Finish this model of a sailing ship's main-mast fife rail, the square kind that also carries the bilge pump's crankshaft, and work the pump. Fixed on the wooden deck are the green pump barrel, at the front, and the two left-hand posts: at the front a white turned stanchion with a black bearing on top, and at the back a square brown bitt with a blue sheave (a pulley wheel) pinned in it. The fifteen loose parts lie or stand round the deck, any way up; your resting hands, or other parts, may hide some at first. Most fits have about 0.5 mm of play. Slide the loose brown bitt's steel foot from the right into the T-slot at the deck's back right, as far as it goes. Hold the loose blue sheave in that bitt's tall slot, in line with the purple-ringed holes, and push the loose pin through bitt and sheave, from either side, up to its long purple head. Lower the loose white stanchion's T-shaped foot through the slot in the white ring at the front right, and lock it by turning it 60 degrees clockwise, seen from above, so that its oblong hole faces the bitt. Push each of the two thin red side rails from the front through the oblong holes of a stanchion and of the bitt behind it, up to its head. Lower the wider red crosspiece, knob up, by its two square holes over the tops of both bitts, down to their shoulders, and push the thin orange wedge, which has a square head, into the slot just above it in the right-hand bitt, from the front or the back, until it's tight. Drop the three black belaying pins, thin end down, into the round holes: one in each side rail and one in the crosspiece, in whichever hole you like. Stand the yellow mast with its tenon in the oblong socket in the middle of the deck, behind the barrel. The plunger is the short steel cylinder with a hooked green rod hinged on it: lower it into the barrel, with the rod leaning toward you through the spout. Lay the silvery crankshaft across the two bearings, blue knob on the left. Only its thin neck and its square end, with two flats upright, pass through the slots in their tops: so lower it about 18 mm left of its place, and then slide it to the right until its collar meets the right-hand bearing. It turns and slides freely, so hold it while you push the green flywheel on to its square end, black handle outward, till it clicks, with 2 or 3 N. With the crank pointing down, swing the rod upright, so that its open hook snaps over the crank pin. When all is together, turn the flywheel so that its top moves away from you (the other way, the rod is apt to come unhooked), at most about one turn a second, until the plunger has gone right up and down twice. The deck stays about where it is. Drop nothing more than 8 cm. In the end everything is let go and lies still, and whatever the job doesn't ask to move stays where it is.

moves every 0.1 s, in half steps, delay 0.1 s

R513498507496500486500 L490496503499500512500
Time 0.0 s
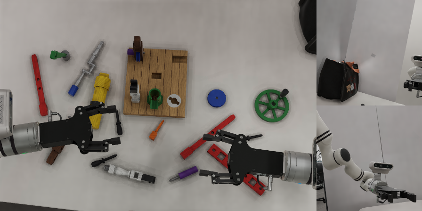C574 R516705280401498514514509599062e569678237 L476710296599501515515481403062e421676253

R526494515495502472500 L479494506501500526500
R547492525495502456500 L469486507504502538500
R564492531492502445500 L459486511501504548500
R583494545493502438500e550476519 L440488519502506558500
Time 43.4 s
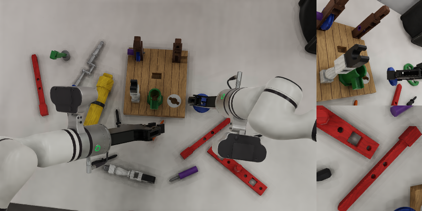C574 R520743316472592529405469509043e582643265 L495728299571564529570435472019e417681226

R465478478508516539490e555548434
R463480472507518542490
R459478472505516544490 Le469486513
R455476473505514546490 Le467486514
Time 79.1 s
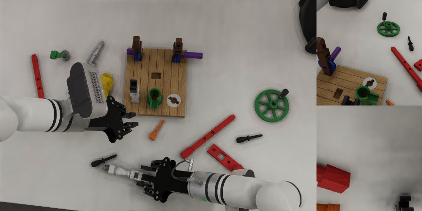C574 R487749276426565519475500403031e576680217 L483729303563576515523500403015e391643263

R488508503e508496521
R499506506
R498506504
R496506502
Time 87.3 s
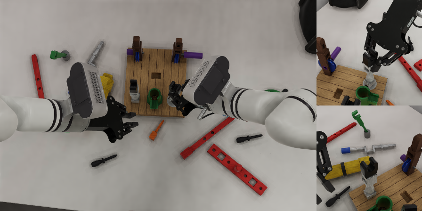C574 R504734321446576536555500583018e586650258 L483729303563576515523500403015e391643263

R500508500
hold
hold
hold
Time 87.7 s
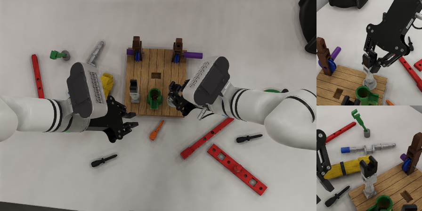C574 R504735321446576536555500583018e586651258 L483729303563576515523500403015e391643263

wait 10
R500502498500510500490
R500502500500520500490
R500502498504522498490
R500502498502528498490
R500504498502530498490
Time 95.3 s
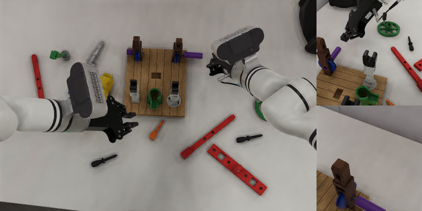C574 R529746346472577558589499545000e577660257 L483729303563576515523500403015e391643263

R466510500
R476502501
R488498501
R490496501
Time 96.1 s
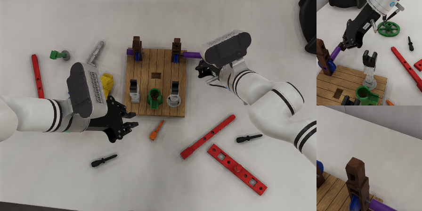C574 R523747346471576558589499545000e573662257 L483729303563576515523500403015e391643263

R488496501
R486496500
R486496500
R488498499
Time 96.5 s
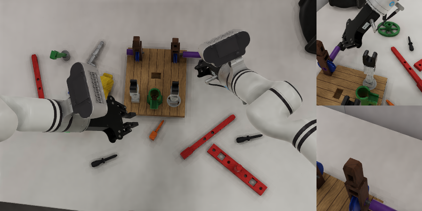C574 R523747346472576558590499544000e572662257 L483729303563576515523500403015e391643263

R488498499
R488498499
R488496499
R488496499
R490498499
R492498499
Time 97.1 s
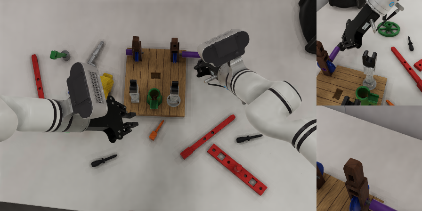C574 R522747346472576558590499545000e572662257 L483729303563576515523500403015e391643263

R494498501
hold
hold
hold
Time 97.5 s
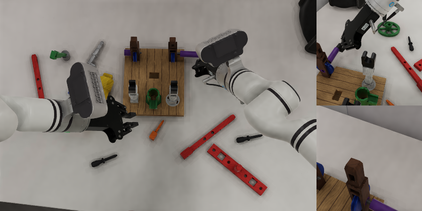C574 R521746346471576558589499545000e572662257 L483729303563576515523500403015e391643263

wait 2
R500498502
R500498504
R501496506
R507500505
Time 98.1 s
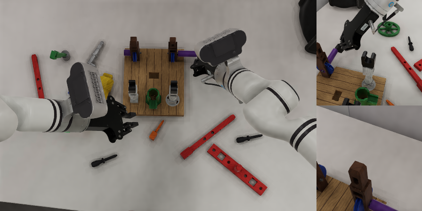C574 R520746347470576558589500545000e572662258 L483729303563576515523500403015e391643263

R511502505
R511500505
R510500503
R510498501
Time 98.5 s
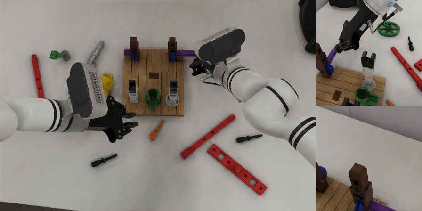C574 R519746347470576558589500545000e571662258 L483729303563576515523500403015e391643263

R510498501
R508502499
R508504499
R508504501
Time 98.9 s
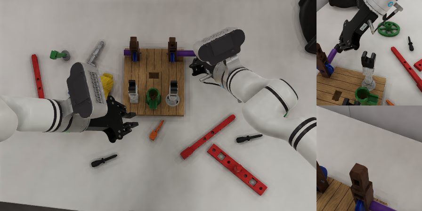C574 R519746347470576558589500545000e571662258 L483729303563576515523500403015e391643263

R506504503
R506502503
R506500501
R506500501
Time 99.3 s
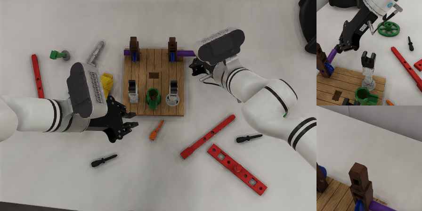C574 R519746347471576558589500545000e571662258 L483729303563576515523500403015e391643263

R506500501
R506500501
R506500501
R506500501
R506500501
R504500502
R504500500
R504502500
R504502500
R504502500
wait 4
R518496500 L511502489495494509500
R534490500 L524506477490488517500
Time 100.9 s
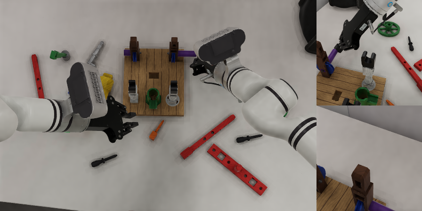C574 R520746347471576558589500545000e572662258 L483730302561578514526498403015e392643264

R532482500499506508500 L539502472493490525515
R520476498498514514500 L542508465489486529515
R501476492495522527500 L542508465491488527509
R491482487492528533500 L539508468492490523500
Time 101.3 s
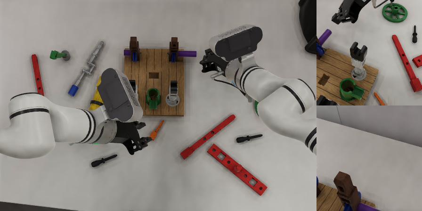C574 R524741347468574559592508539000e577662256 L489732295545588513539494408029e403643273

R486490485490528533500 L537508468492488521500e584530531
R478494484491522529500 L539506468492486521500e594528528
R476500483491522529500e490534467 L542508461491484525500
R476500481491522529500e486534465 L546510457491482527500
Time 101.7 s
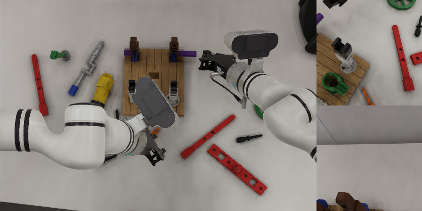C574 R522738345464570562593531519000e579666250 L496734289528595511552495415029e420648280

R473506477489522531500 L542506461494486523500
R472504481490522533500 L533504466496490519500
R472504481488522534500 L518502482497496510500
R470504481488520534500 L507500491
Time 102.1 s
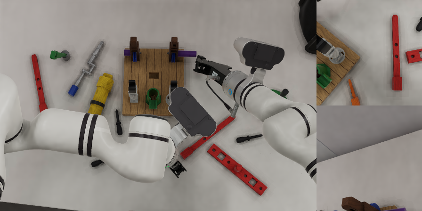C574 R518739342459566563585552501000e576672243 L503735283512599509561500421029e440649282

R472506483488520534500
R476510485488522534500
R476518485486524538500
R476522485483524542500
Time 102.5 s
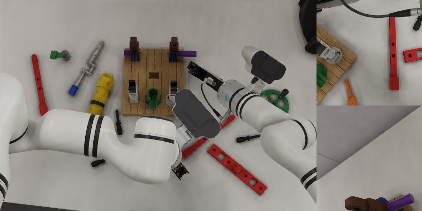C574 R514741339453560565569571484000e574675239 L503735282511599509561500421029e442649282

R481522488484520536500
R487516493487516528500
R489508495494510515500
R494502497497504506500
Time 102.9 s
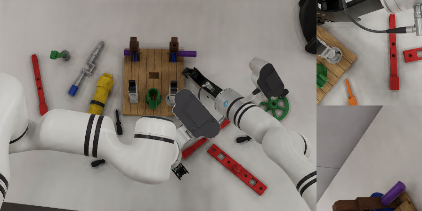C574 R511745337449556565550581469000e572677237 L503735282511599509561500421029e442649282

R494500499
R494500499
R494498501
R494498501
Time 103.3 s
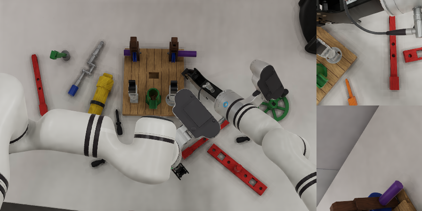C574 R511745336449556565548582468000e571677237 L503735282511599509561500421029e442649282

R496498500
hold
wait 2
L513522511
L526542521
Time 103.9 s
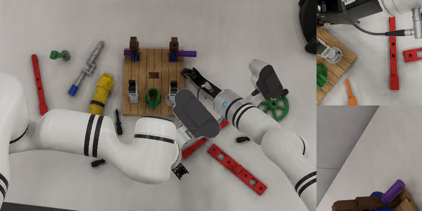C574 R510745336449556565548582468000e571677237 L503736283511599509561500421029e443649282

L532550521
L530544513
L523536510
L517522504
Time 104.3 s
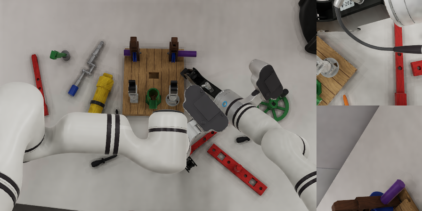C574 R510745336449556565548582468000e571677237 L508745287511599509561501421029e448652280

L508520501
L504524502
L502524500
L504518500
